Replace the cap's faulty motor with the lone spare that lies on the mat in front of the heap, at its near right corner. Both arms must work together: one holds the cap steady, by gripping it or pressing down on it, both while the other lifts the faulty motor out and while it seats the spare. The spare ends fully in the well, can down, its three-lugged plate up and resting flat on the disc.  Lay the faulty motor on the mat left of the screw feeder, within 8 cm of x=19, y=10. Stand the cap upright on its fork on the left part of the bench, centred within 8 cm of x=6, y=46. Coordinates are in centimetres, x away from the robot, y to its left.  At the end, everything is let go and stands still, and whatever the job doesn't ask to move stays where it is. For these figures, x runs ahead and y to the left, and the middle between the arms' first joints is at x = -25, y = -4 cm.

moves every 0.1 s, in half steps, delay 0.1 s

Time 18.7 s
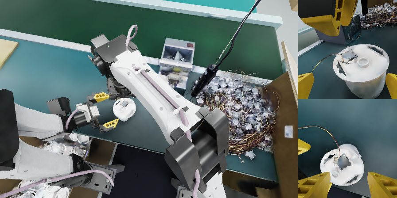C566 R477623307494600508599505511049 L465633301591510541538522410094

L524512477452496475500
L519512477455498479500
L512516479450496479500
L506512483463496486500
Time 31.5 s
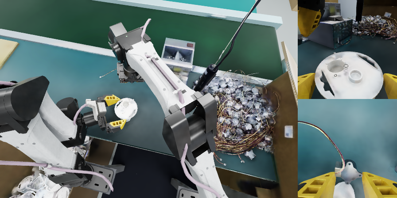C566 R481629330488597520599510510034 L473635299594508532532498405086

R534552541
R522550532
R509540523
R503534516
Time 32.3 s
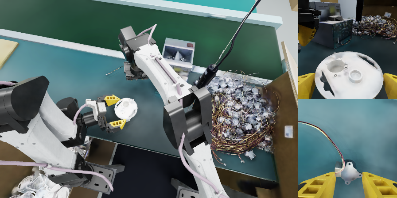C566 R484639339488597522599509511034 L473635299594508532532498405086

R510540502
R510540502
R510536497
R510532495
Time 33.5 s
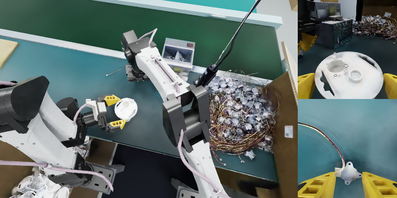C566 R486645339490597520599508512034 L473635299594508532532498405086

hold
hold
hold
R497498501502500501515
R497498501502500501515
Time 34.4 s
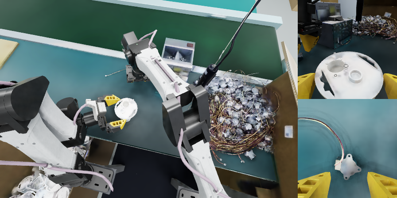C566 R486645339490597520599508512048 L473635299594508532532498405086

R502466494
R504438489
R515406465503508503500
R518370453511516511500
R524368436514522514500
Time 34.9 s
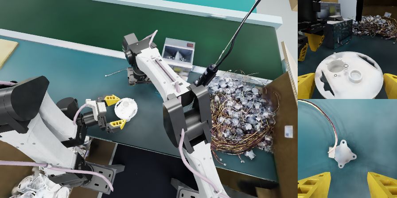C566 R490642332493599514599506510048 L473635299594508532532498405086

R522386436516528515500
R525422428508530512500
R519458445503524508500
R527468446503526503500
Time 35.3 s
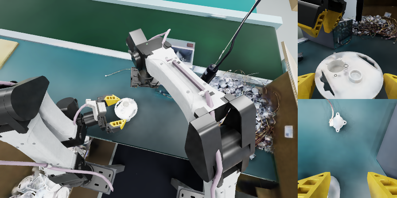C566 R493630323488597520599512500048 L473635299594508532532498405086

R533468442508528501500
R544464429509530499500
R530456454513526501500
R533454457514524497500
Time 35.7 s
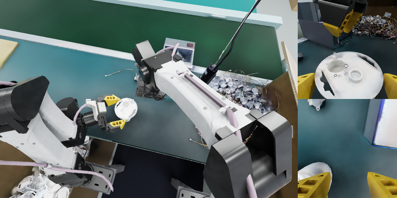C566 R500629311491598520598512487048 L473635299594508532532498405086

R539464453515526495500
R551468438514528490500
R538466461515524493500
R540466462518524492500
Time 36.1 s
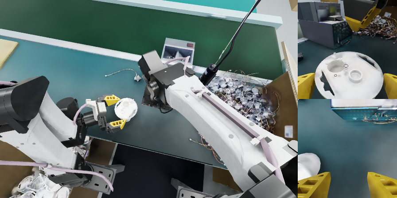C566 R507627301496597523597509477048 L473635299594508532532498405086

R547472456516526491500
R559474441515528489500
R542472462516522491500
R545472461516524491500
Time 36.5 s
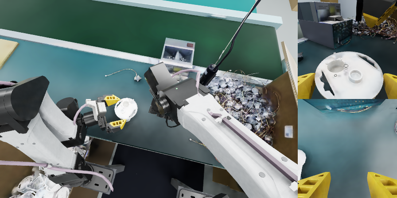C566 R515626293503596526594506467048 L473635299594508532532498405086

R550478453515526489500
R561478442516528487500
R548476458515524489500
R551480462515524489500
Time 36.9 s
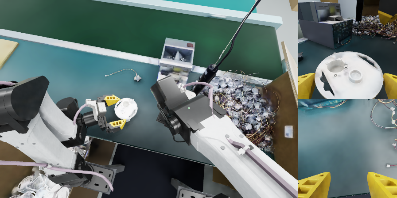C566 R521625285509595529591504459048 L473635299594508532532498405086

R558484455515526489500
R568486445514528486500
R555482463515524489500
R559486469515524489500
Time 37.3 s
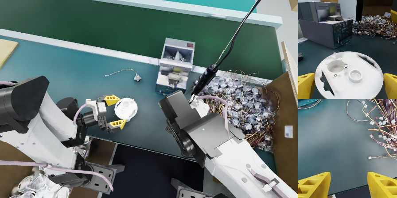C566 R530624276517594531586501449048 L473635299594508532532498405086

R570492462515526489500
R582494452516530487500
R565490469515526489500
R566494474513526488500
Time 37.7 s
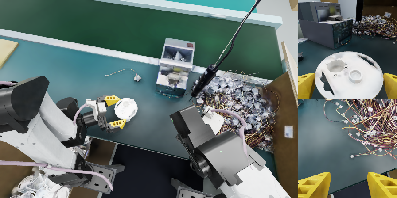C566 R539625269524592533580501440048 L473635299594508532532498405086

R575500471511526487500
R588504461514528486500
R568498472511522487500
R568498474511520487500
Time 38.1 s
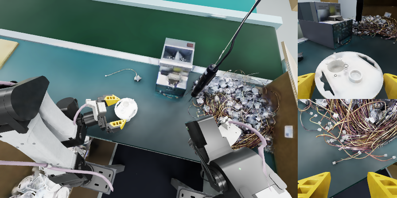C566 R549627264530589533571502430048 L473635299594508532532498405086

R575502471510520485500
R588506465510522485500
R566500478508514486500
R565504480506512485500
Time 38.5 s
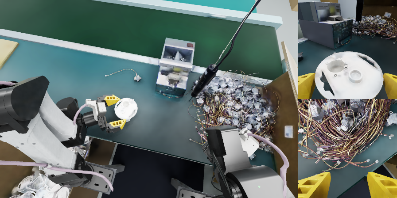C566 R559628259537587532562502422048 L473635299594508532532498405086

R572510478506514485500
R584514470504516484500
R560508478501508487500
R554516486499504491500
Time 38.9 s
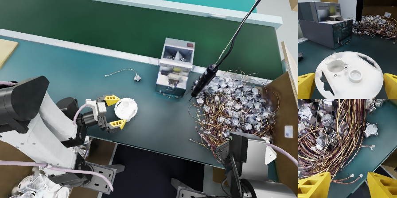C566 R573631255546583530551503414048 L473635299594508532532498405086

R557526496500506496500
R561534491497508497500
R546532492492504499500
R535528498492500499500
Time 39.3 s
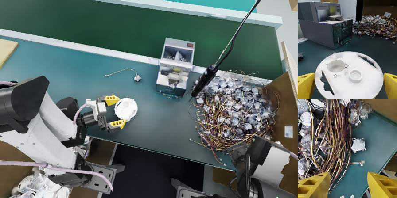C566 R582634255550581529544504410048 L473635299594508532532498405086

R528522504
R524520505
R520516503
R516512504498498499500
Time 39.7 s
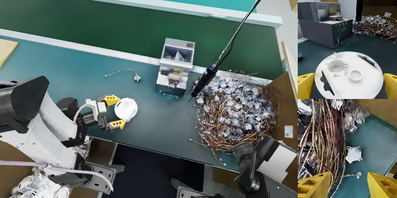C566 R587638256551582527543502410048 L473635299594508532532498405086

R514510503
R514508503
R514506503
R514508503500500500500
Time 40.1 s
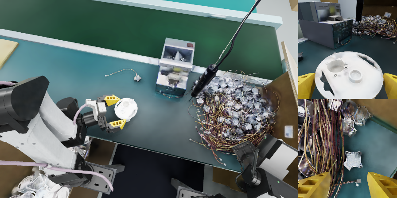C566 R590641256550583526544501410048 L473635299594508532532498405086

R510506502
R504502500
hold
hold
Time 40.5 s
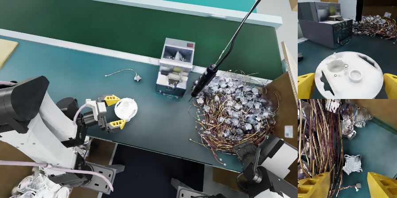C566 R591642257550583526544501410048 L473635299594508532532498405086

hold
hold
R510504497
R517508494501502496500
R514510492
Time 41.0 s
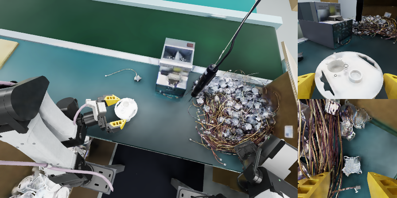C566 R593642256551582526543502410048 L473635299594508532532498405086

R508516497
R506516500
R506518502
R506516502
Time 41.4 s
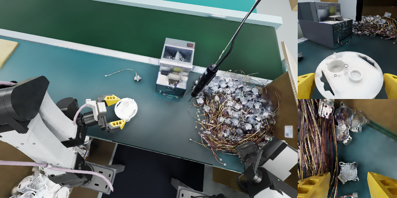C566 R594644256552582526543502410048 L473635299594508532532498405086

R507516505
R509512505
R507512505
R504506501
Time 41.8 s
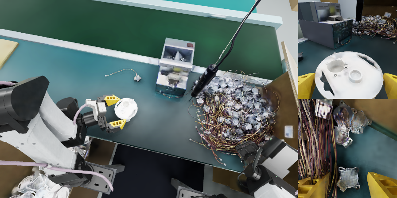C566 R596646257551582526543501410048 L473635299594508532532498405086

R502502501
hold
hold
hold
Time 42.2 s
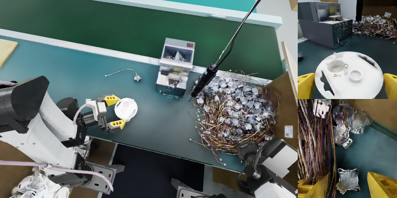C566 R596646257551582526543501410048 L473635299594508532532498405086

R501500503500500500495
R501500503500500500495
R501500503500500500491
R501498503501500498491
R501498503501500498491
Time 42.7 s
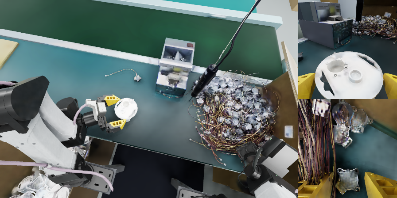C566 R596647257551582525543501410039 L473635299594508532532498405086

R502498501500500500491
R500498500500500500491
R500498500500500500491
R500498500500500500491
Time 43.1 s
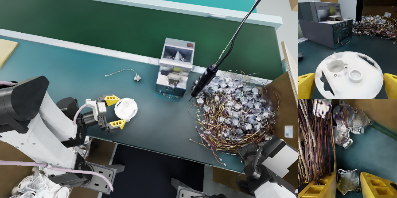C566 R596647257551582526543501410029 L473635299594508532532498405086

R500498500500500500495
R500498500500500500495
R500498500500500500495
R500498500500500500506
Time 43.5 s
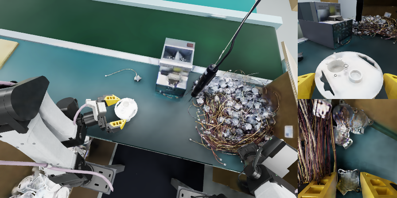C566 R596647257551582526543501410029 L473635299594508532532498405086

hold
hold
R493472495500498500500
R485446488
R455420500504480495500
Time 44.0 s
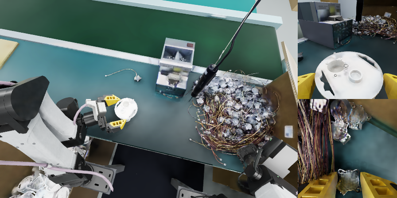C566 R594646255549584523543499410029 L473635299594508532532498405086

R436402523512466492500
R428410533512460490500
R432424534512464492500
R435436531510468495500
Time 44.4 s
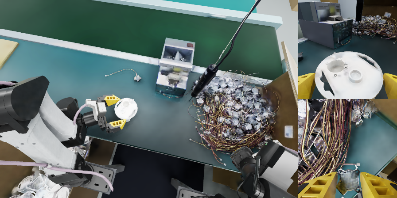C566 R580633255543584534562499422029 L473635299594508532532498405086

R437444530508472497500
R436450533508474497500
R443456532508478497500
R442462534508480497500
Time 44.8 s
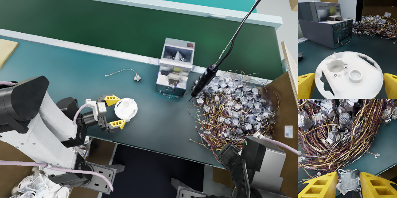C566 R566628258534584542578499438029 L473635299594508532532498405086

R438466539507478498500
R445472537506482500500
R443476536504480500500
R437476536503478499500
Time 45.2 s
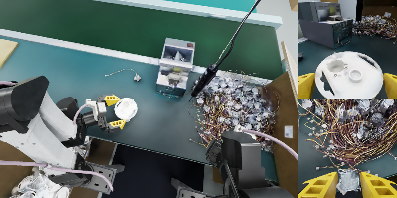C566 R555625263526585547588500452029 L473635299594508532532498405086

R440476535503478499500
R438476539504478501500
R433476541504476501500
R432474543506476502500
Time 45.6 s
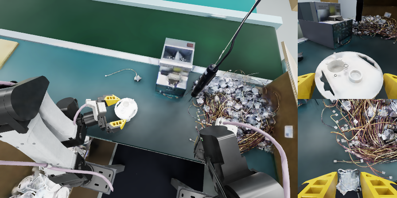C566 R544624267517586548595499468029 L473635299594508532532498405086

R427476545505476504500
R422478547505474504500
R415480549502472505500
R413484548500470504500
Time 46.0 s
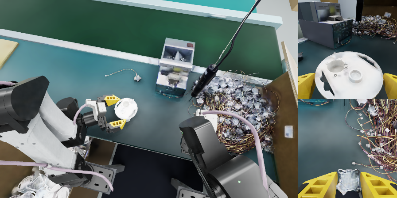C566 R534623272511587548598498481029 L473635299594508532532498405086

R413486550500470504500
R410488551501468503500
R433488537503476503500
R432490538501478503500
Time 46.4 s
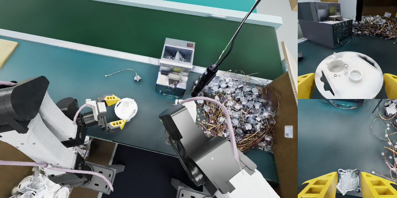C566 R521623280503588548600499497029 L473635299594508532532498405086

R427490545501476503500
R411492554501472503500
R432492538501478503500
R430492538501478503500
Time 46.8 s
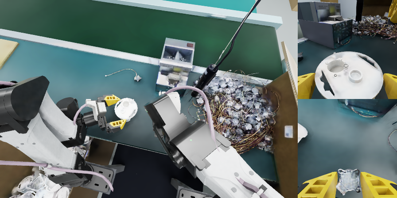C566 R511623286498589546600498508029 L473635299594508532532498405086

R424492544501476503500
R409494553500472504500
R430496538500478504500
R430496538500478504500
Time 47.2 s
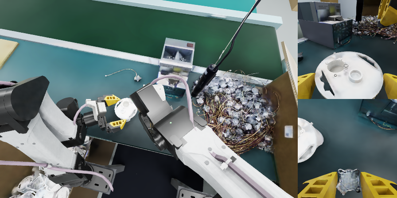C566 R503623291494589545599499517029 L473635299594508532532498405086

R422496541501476503500
R408498551501472503500
R429500535499478502500
R430500533499478502500
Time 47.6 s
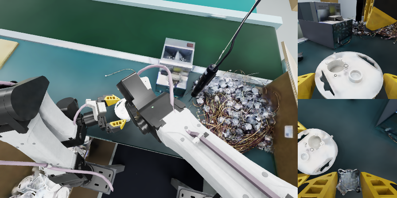C566 R493623297489590543596499527029 L473635299594508532532498405086

R428498533500478504500
R426502532499478502500
R435506525497480501500
R454504515499484502500
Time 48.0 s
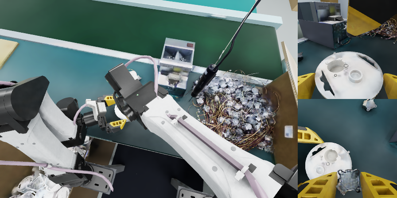C566 R483623303485590541593500536029 L473635299594508532532498405086

R459510506501490503500
R463514501501492503500
R461518500501494503500
R464516504
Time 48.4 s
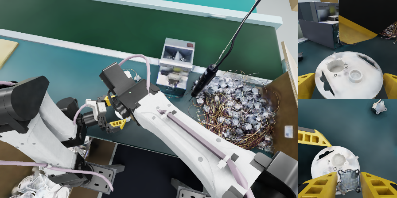C566 R480626303483591539592499540029 L473635299594508532532498405086

R466512504
R473514505
R476514506
R481518506
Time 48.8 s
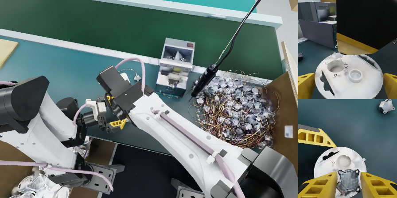C566 R478627303482590540591500541029 L473635299594508532532498405086

R484520503
R487520499
R490520498
R490518498
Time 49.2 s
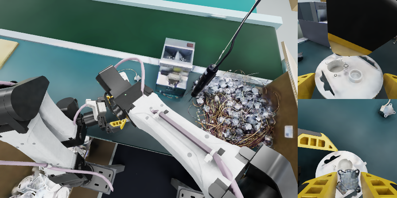C566 R477627304482590540591500541029 L473635299594508532532498405086

R488518498
R490518498
R493514495
R497508497
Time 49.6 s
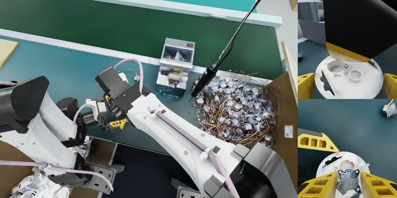C566 R476628304482590540591500542029 L473635299594508532532498405086

R499504497
R501504498
R501504498
R503504499
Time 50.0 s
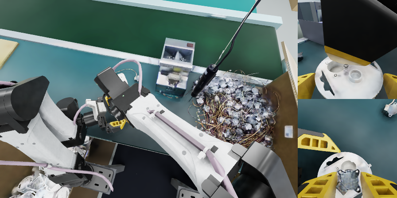C566 R475629304481590540591501541029 L473635299594508532532498405086

R503504499
hold
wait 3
R506510502
R511520506
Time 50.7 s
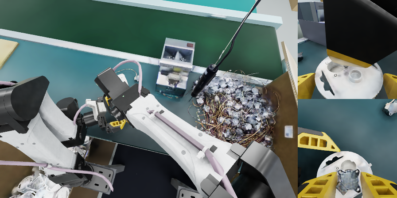C566 R475629304481590540591501541029 L473635299594508532532498405086

R511520504
R507516505
R503510508
R503510508
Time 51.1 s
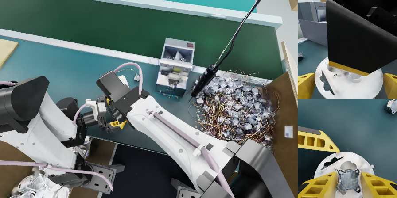C566 R475632304481590540591501541029 L473635299594508532532498405086

R502510507
R501510509
R498508510
R496508511
R496508511
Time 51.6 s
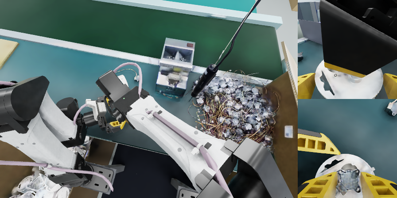C566 R475632304481589541591501541029 L473635299594508532532498405086

R496510511
R496510511
R496510511
R494504511
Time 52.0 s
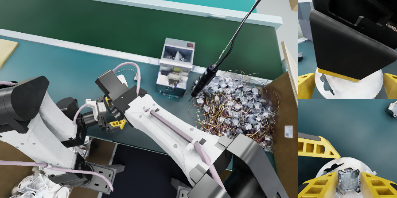C566 R474633305482590541591500541029 L473635299594508532532498405086

R493500512
R494502511
R494504511
R497504507
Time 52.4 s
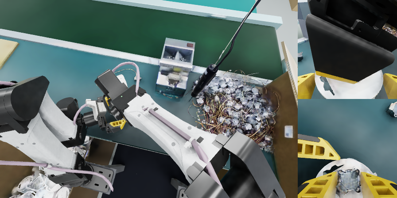C566 R474633306482590540591500541029 L473635299594508532532498405086

R500502504
R501504503
R502504501
R502504501
R502504501
R504504501
R502504501
R502504501
R502504501
R504502501
R504502501
R504504501
R504504501
R504504501
R502502501498500499514
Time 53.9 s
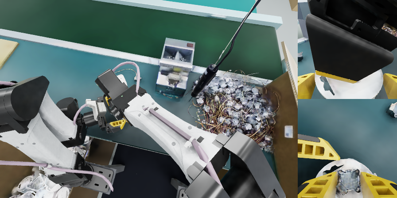C566 R474633306482590540591500542029 L473635299594508532532498405086

R504502501498500499511
R504504500498500499505
hold
hold
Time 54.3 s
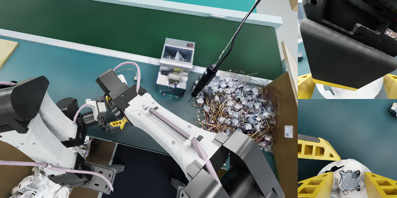C566 R474634306481590539591501542040 L473635299594508532532498405086

hold
R505478498
R508460495
R524434494502508501500
R534412494505514504500
R526406504510514508500
R539388510515522510500 L487474506500498500500
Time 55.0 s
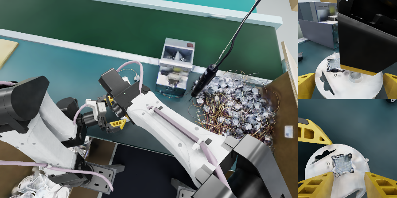C566 R481631302486593533592499540040 L473635299594508532532498405086

R550378508516528508500 L476450512500496500500
R550378510518530509500 L454444530508486501500
R539384517521526512500 L436448555526478505500
R526396516521522512500 L432462562524476505500
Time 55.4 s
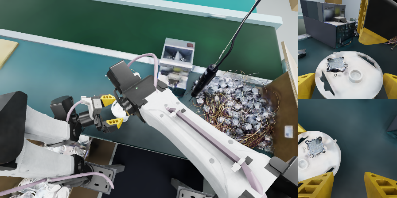C566 R490622300491594534596498529040 L468630301592509539540492408086

R513416516518516509500 L431472557512474502500
R500428517518512509500 L428480560503470499500
R495436518518508509500 L431486557497470497500
R496438516518506509500 L425494557489468494500
